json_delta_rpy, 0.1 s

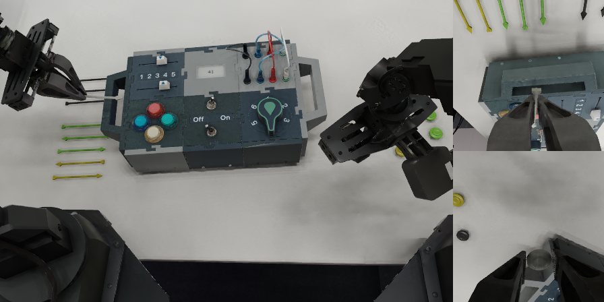R 172 -131 147, 9 7 -99, -52 85 1, 23. L 282 317 135, -4 -45 -89, 100 -8 -1, 2. Camera -105 6 706, 44 9 -90, 3 -100 -8

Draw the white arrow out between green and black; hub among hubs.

{"right": {"position": {"x": 9.6, "y": -9.2, "z": -8.6}, "rotation": {"roll": 0.2, "pitch": 0.2, "yaw": -2.8}, "grip": 0.29}, "left": {"position": {"x": 8.3, "y": 13.3, "z": -1.8}, "rotation": {"roll": 0.1, "pitch": 0.0, "yaw": 0.7}, "grip": 0.00}}
